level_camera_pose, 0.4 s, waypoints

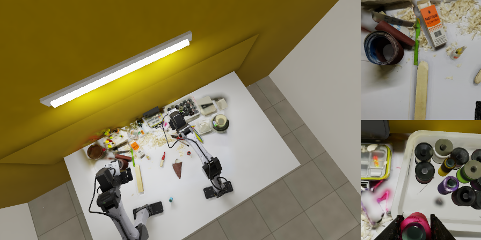R -42 1156 332, -26 80 53, 87 -4 49, 23. L -330 1017 -16, -8 90 43, 96 -4 26, 94. Camera 1314, 0 96 27, 100 0 0
R489789333474580553587496549023 L417754246492590543596496526094

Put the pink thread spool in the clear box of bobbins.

R489792336473581552588498548010 L418754246
